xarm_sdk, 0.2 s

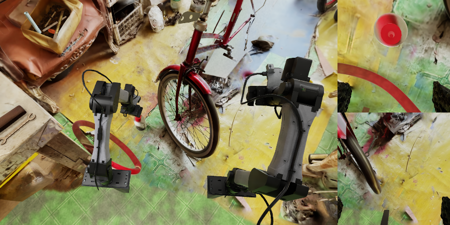R 278 -323 798, 49 0 -87, 3 -100 1, 94. L 420 245 312, 13 -5 -99, -21 -98 2, 79. Camera -126 -2 1424, 45 2 -89, 6 -100 1
right.set_servo_cartesian([278.4, -322.9, 798.1, 179.4, -29.2, 1.8])
right.set_gripper_position(850)
left.set_servo_cartesian([419.6, 245.4, 311.7, 178.9, -8.0, -12.0])
left.set_gripper_position(718)

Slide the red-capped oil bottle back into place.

right.set_servo_cartesian([278.4, -322.8, 798.4, 179.4, -29.2, 1.8])
left.set_servo_cartesian([412.1, 243.7, 316.2, 179.0, -8.2, -11.9])
left.set_gripper_position(724)
